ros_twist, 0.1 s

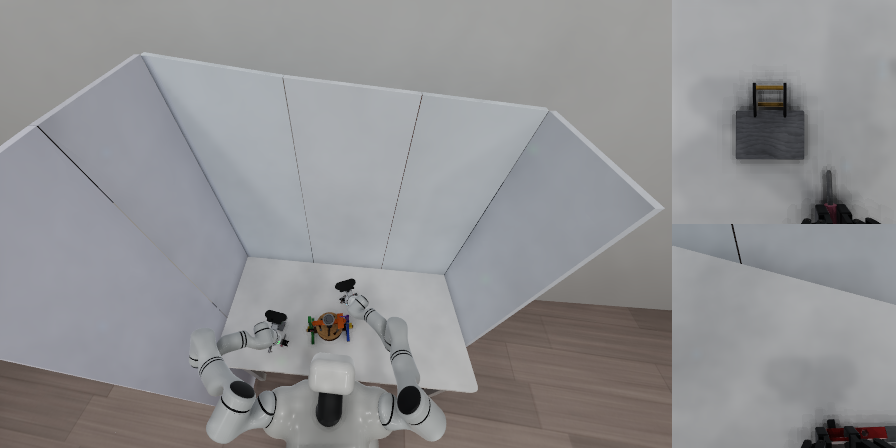R 515 -62 22, 48 15 -87, 30 -95 0, 20. L 290 250 12, 17 -3 -99, -25 -97 -1, 11. Camera -51 -41 1334, 63 2 -77, 2 -100 -2

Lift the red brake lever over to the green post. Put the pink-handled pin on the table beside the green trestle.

right_twist: {linear: {x: 0.001, y: 0.005, z: 0.003}, angular: {x: 0.00, y: 0.00, z: 0.00}}
right_gripper: {position: 0.000}
left_twist: {linear: {x: 0.000, y: 0.000, z: 0.000}, angular: {x: 0.00, y: 0.00, z: 0.00}}
left_gripper: {position: 0.000}
